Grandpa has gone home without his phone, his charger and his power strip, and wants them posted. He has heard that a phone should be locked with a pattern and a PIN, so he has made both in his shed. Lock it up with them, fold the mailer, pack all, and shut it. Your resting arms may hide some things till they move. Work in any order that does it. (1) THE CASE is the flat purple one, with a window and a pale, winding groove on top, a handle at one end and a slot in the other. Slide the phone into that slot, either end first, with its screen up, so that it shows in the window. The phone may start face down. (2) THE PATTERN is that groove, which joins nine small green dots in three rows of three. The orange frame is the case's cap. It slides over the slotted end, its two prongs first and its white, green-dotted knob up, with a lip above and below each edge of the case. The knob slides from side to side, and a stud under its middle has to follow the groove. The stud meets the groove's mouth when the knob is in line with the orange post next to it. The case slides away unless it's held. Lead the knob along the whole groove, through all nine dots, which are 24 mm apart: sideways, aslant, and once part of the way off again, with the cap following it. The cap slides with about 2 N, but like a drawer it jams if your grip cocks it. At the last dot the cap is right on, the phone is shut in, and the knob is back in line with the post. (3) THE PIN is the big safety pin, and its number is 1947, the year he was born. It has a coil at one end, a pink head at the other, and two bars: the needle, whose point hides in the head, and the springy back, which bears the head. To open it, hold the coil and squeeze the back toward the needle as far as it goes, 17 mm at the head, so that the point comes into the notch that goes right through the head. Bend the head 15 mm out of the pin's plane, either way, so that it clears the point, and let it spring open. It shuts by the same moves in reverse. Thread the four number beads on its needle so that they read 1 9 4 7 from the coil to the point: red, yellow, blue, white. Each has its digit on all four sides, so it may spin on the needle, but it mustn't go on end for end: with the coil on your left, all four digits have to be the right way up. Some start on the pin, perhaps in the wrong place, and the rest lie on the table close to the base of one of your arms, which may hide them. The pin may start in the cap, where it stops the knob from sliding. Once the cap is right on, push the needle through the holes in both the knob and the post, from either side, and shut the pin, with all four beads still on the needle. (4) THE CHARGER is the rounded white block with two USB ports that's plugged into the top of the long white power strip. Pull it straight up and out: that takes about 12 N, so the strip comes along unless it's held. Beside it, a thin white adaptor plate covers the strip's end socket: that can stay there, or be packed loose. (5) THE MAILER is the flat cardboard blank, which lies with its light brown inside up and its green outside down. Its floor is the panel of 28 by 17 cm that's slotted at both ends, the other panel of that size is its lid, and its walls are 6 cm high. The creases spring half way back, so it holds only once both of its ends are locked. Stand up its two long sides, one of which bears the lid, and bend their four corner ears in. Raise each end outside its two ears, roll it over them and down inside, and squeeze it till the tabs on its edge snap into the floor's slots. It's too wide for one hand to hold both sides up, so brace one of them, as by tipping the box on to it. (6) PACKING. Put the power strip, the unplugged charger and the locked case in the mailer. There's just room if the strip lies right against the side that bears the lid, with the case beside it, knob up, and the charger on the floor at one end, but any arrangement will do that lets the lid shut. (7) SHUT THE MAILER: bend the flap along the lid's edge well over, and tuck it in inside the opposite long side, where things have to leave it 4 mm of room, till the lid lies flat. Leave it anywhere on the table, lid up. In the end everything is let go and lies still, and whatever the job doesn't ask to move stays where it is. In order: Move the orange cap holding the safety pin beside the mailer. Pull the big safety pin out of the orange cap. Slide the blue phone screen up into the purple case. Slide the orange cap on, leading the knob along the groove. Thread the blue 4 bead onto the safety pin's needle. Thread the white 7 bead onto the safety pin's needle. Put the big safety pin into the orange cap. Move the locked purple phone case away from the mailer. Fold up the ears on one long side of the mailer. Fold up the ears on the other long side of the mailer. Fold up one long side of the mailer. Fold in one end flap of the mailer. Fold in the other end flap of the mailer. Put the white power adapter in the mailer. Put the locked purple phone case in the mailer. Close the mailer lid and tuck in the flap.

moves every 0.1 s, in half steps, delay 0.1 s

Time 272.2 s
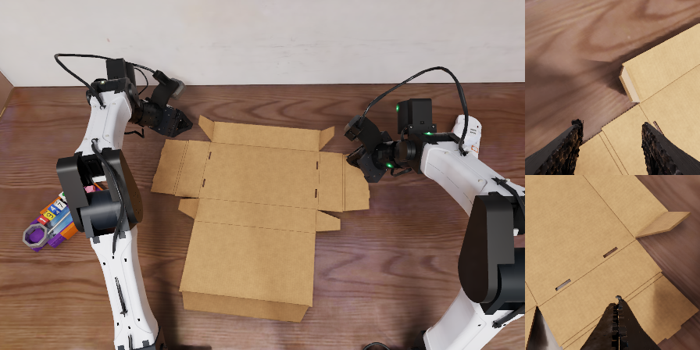C561 R553682357452578541564499577000 L454687393552577536577475442044

R509520404492498496500 L513490515489482481500
R511520406494498495500 L513490515487482479500
R511524403492498496500 L513490515489482481500
R511528403491498494500 L513490515489482481500
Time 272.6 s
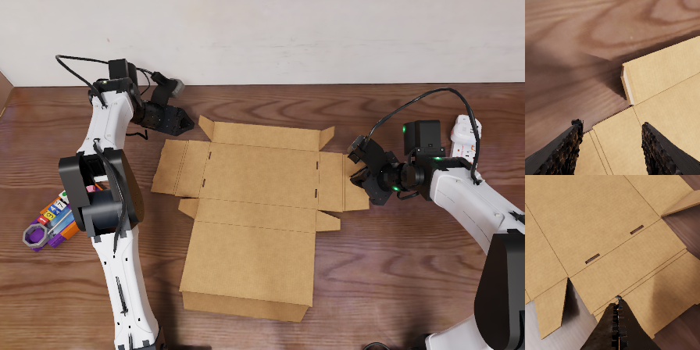C561 R553681343452578540562498578000 L454688392552578535582466454044

R510536409491498494500 L515490514489482481500
R510542416489498495500 L513490515489482481500
R510546426488498494500 L513490515491484481500
R511542440489498495500 L512490516493488483500
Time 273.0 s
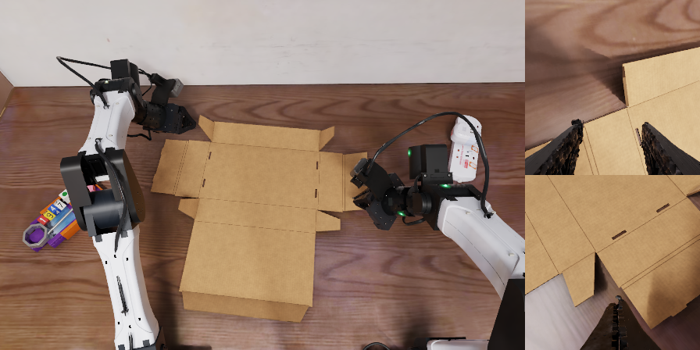C561 R553683331452579538560498580000 L455689392553578533584458466044

R509546459492500496500 L513492515497490485500
R508550470492502496500 L516494515498494487500
R508550477490502497500 L518496514501496487500
R509548479490502497500 L518498514501496487500
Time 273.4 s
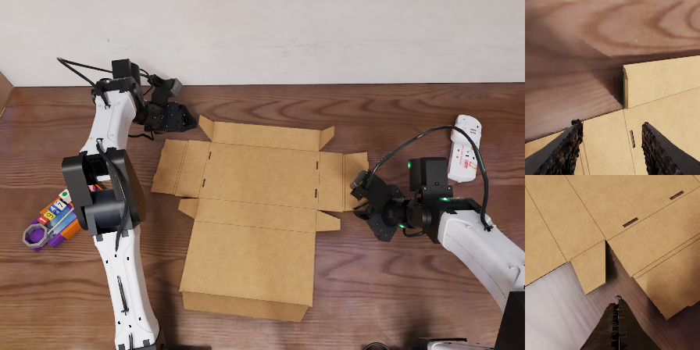C561 R554686329452579538560497580000 L456689392553578533584454473044

R509550479488502497500 L515500514501496487500
R508554477488502497500 L514504509499498488500
R508556477488504497500 L514506509499498488500
R508554477486504498500 L514506509499500488500
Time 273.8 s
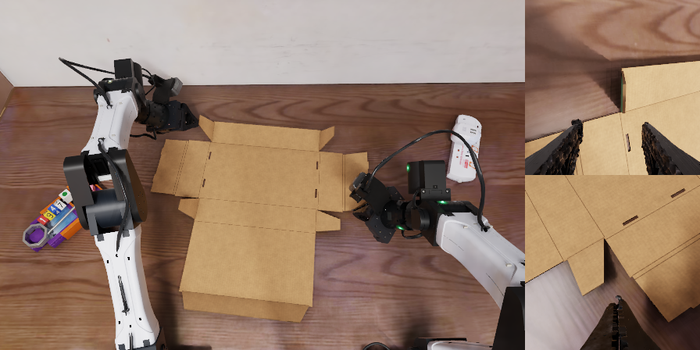C561 R554688329452579539559496580000 L457689393553578533585452476044

R508550474485504496500 L513506508502500489500
R510542476486504498500 L511504509503502490500
R508538477488504497500 L510502507503502490500
R508538477488504497500 L511496509504504492500
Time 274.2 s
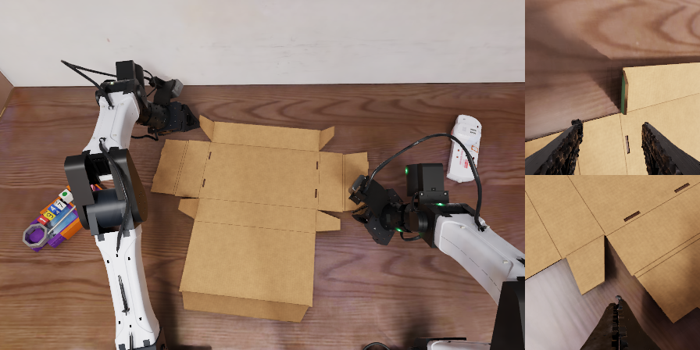C561 R554690329452579539559496580000 L457690393553578533585451478044

R509536479488504497500 L511496509504504492500
R509536479488504497500 L511496509504504492500
R509536479488504497500 L510496510504504492500
R509536479488504497500 L510496510504504492500
R509536479488504497500 L510496510504504492500
R509536479488504497500 L510496510504504492500
R507530482489504498500 L510494510504504492500
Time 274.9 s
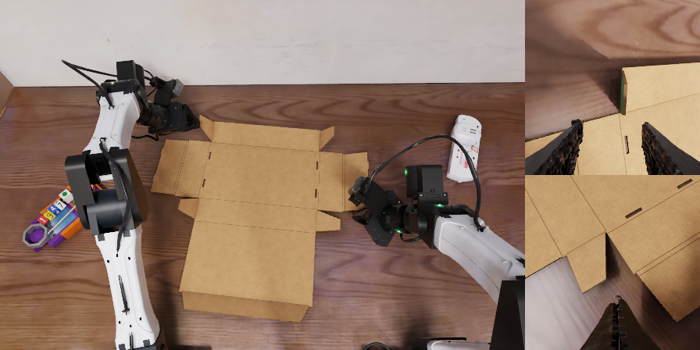C561 R554692327453580537560498580000 L458690393554578533584451478044

R506518491493502498500 L507494510504502492500
R504508495 L504490509505502494500
R503504498 L504488509505502496500
R503504498 L501488509505502496500
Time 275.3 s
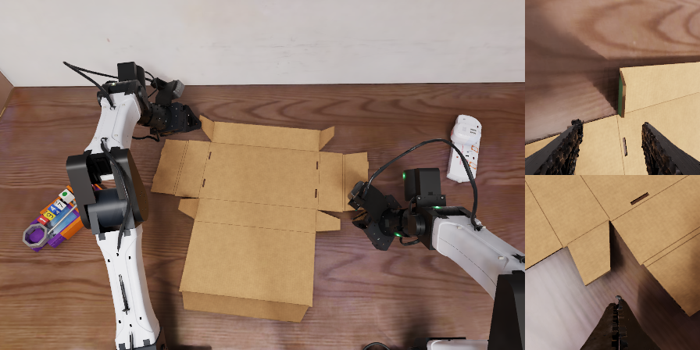C561 R554694326454581535560499580000 L458691393556577532583449477044

R503504498 L501488509506502498500
R503504498 L501490509506502498500
R500504497 L501490509
R503504498 L501490509
R502504496 L501490509
R500504497 L501490509
R500504497 L501490509
R500504497 L501490509
R500504497 L501490509
R500504497 L499490508
R500502497 L499492508
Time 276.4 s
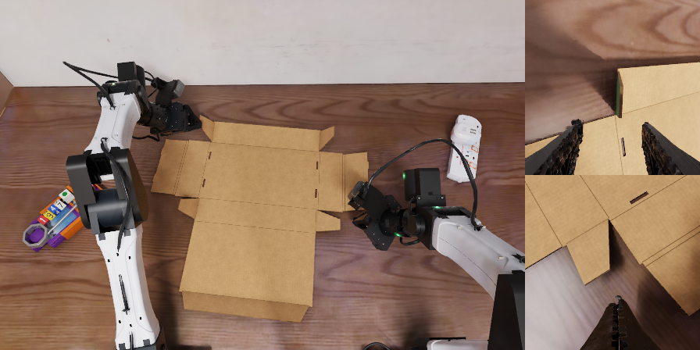C561 R554694326454582535560499580000 L459690393556576532583449477044

L499492508
L499494508
L499494508
L499496506
L499496506
R499514498 L508506511501500502500
R499524498 L519514516498500504500
R497530500 L527522520496498508500
R496528501 L526526516493498510500
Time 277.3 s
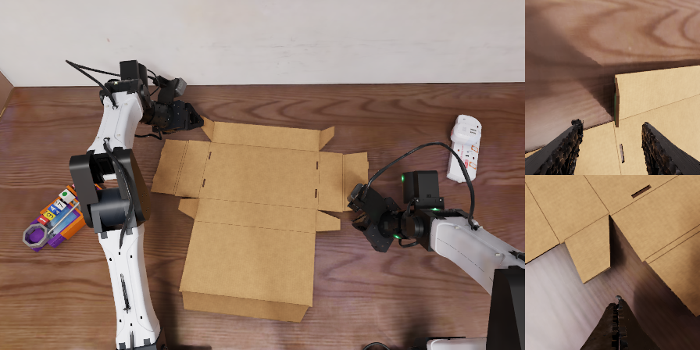C561 R555697326454582535560500580000 L462691395557576532582449476044

R496520501 L515522511493496510500
R494516502 L505520511496494508500
R491512501 L498516511498494507500
R490512503 L498516511498494507500
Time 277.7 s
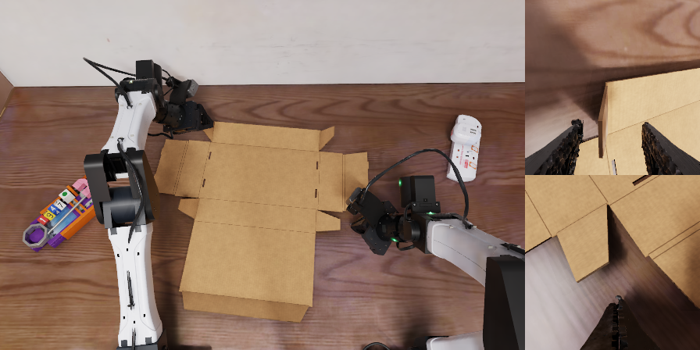C561 R555701326455582535561499580000 L465695396555578529584450477044

R488508501 L498514511498496507500
R487508502 L500514510499496506500
R485510503 L501514509499496506500
R484512502 L499514508
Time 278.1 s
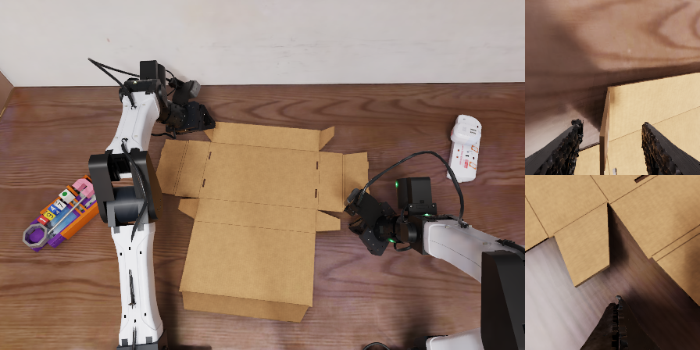C561 R554702326455582535561499580000 L467696397554579529584451478044

R489508498 L499514508
R493502500 L494510509
R494500502 L491504509
R492498503 L491502509
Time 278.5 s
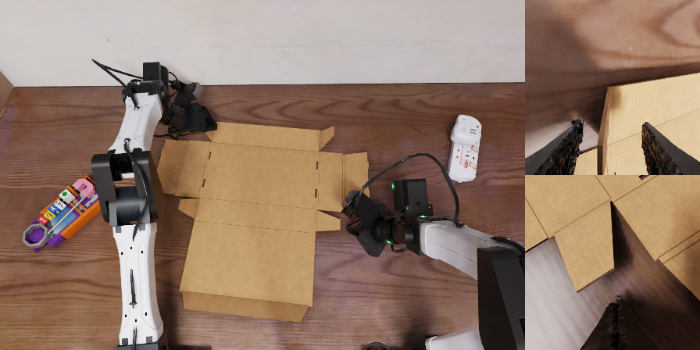C561 R553703326455582535561500579000 L467698396554580528584450479044

R494498502 L491500509
R492498503 L491500509
R492498503 L493500508
R492498503 L493500508
R494498502 L493500508
R495498504 L493502508
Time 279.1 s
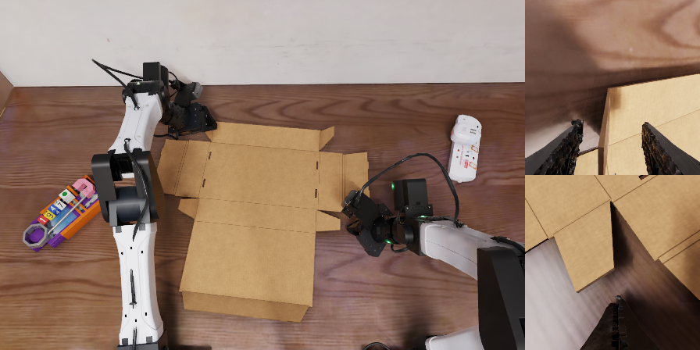C561 R553703326455582535561500579000 L467698397554579528584451479044

R495498504 L493500508
R495498504 L493500508
R495498504 L495500506
R495498504 L495500506
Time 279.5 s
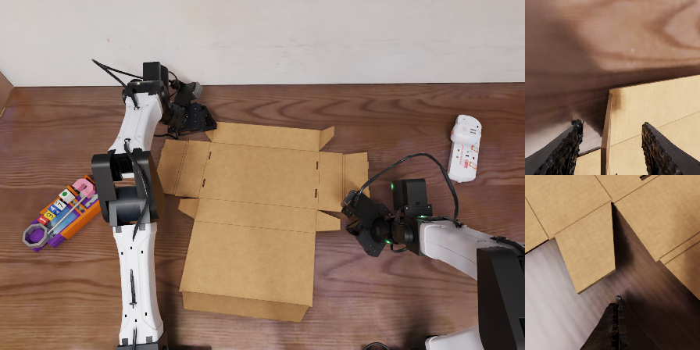C561 R553703326455582535561500579000 L467698397553580529585451479044

R495498504 L495502504
L495502504
L495502504
L495502504
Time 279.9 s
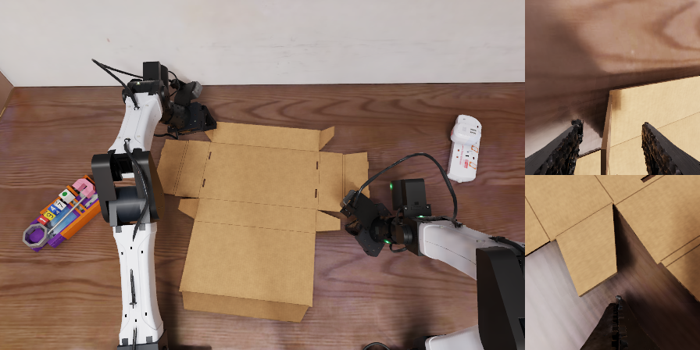C561 R552703326454582535561500580000 L467698397553580529585451479044

L495502504
L495502504
L495502504
L495502504
L495502504
L497502502
L497500502
L497500502501500502491
L497500502501500502491
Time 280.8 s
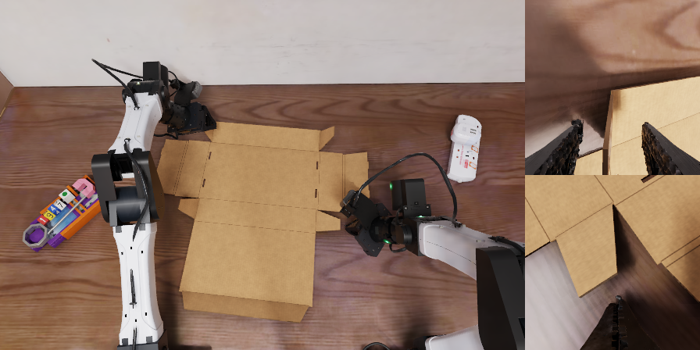C561 R552703326454582535561500579000 L467698397552580529585452479040

L497500502501500502482
L497500502501500502482
L497500502501500502482
L497500502501500502486
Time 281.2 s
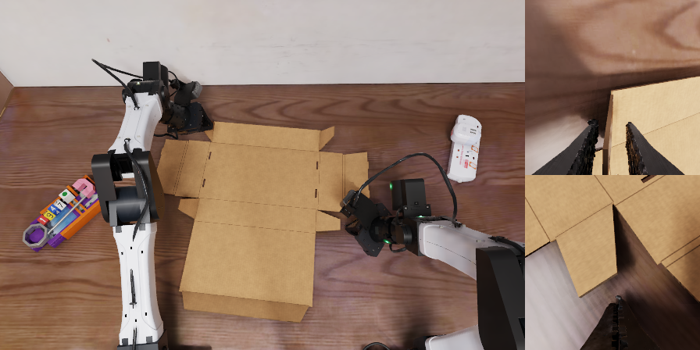C561 R552703326454582535561500579000 L467698397552580529585452479014

L497500502501500502489
L497500502500500500495
hold
hold
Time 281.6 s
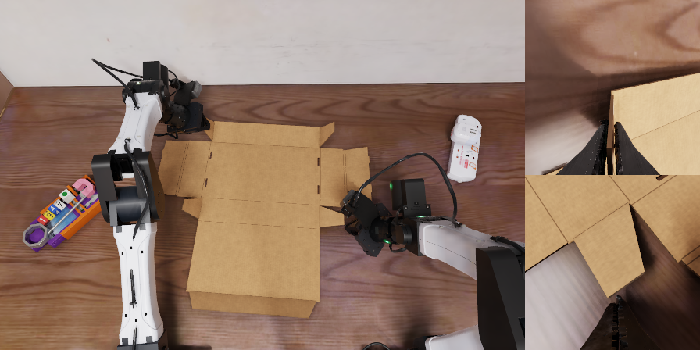C561 R552703326454582535561500579000 L466698398552580530585453479003

hold
R487500502
R472498503
R468490501
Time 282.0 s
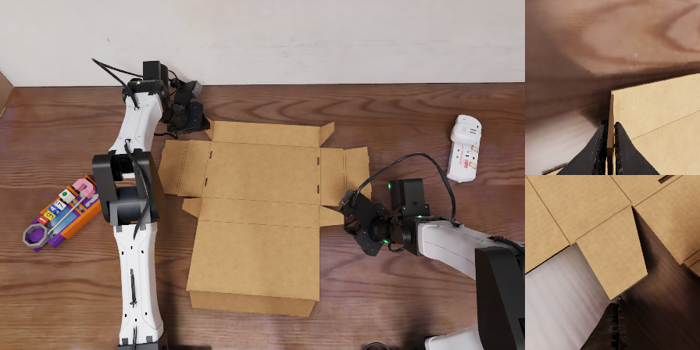C561 R550703326454582535560499580000 L466698398552580530586453479003

R473482500
R470470502 L503500498
R469458505 L503500498
R469454508 L503500498
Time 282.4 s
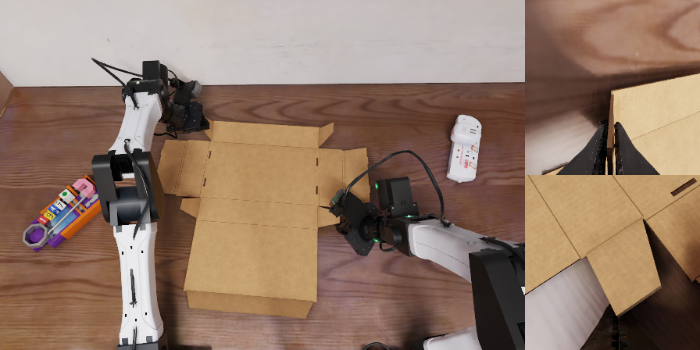C561 R545702325455583533559501580000 L466698398551581530586454478003

R469454512505504504500 L503500498
R467460512504504502500 L503500498
R464464511504504502500 L503500498
R464468511504506502500 L503500498
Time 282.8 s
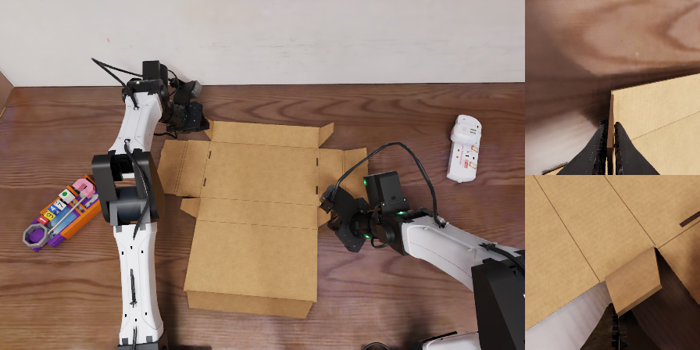C561 R539698326454582533559500581000 L466698398551581530586454478003

R465470513504506502500
R474474512503506500500 L503500498
R483476510
R506472508
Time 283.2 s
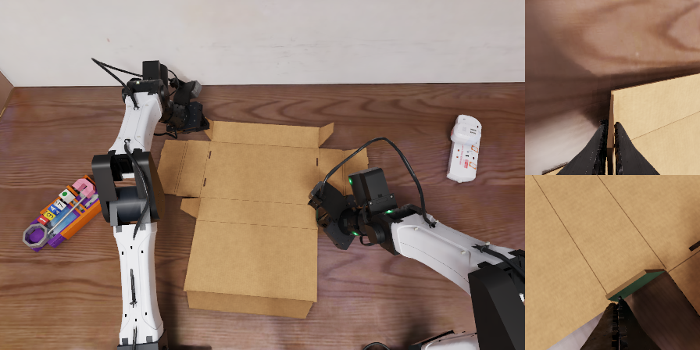C561 R534695327455582534560500580000 L466698398551580530586453479003

R525466507
R543450508
R548440512508500504500
R544438513511496505500
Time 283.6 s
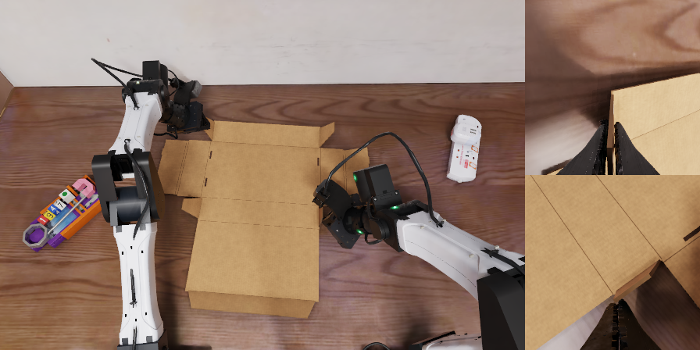C561 R540692327457584533563502578000 L467698398552580530585452479003

R524452510511492505500
R518458507510492503500
R517464503508492504500
R521462505508494504500
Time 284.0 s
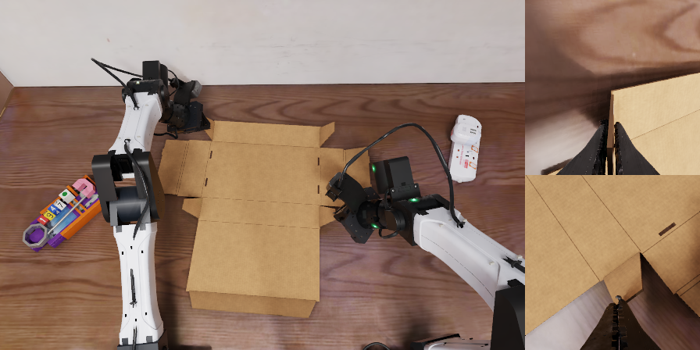C561 R544688327456584533562502578000 L467698398552580530585452479003

R518462504508494504500
R515464504508494504500
R512466503508496504500
R515468504507496502500
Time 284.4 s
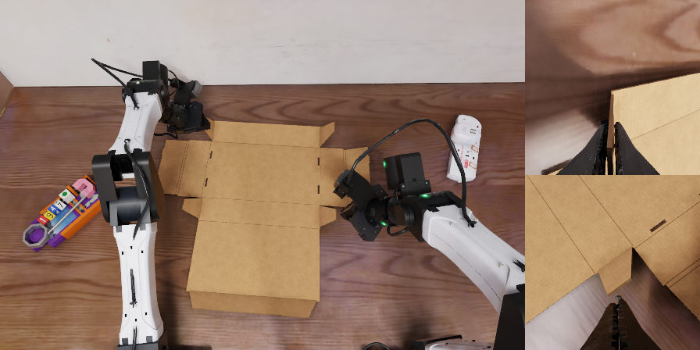C561 R547685328456583533562502578000 L467698398552580530585452479003

R514468502507496502500
R512470503508496501500
R507472502510496503500
R502476503507496502500
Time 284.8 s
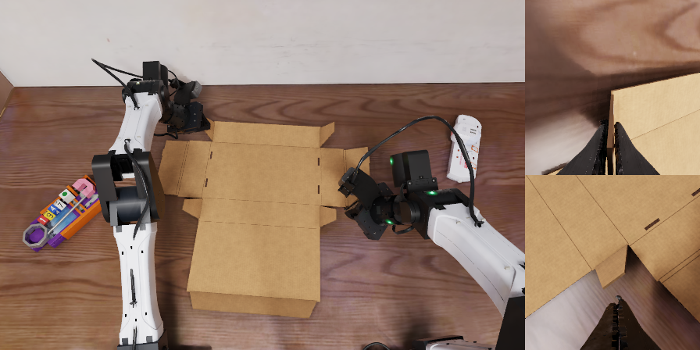C561 R549684328456583534562501579000 L467698398552580529585452479003

R502480503505496504500
R502480503505496504500
R503482500505496504500
R503484500504498502500
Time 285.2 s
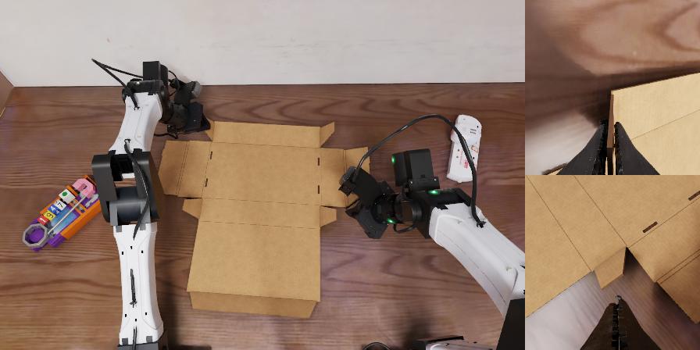C561 R549683328455583534561501579000 L467698398553580529585452479003

R503484500
R503484500
R503484500
R503484500
R501486502507498502500
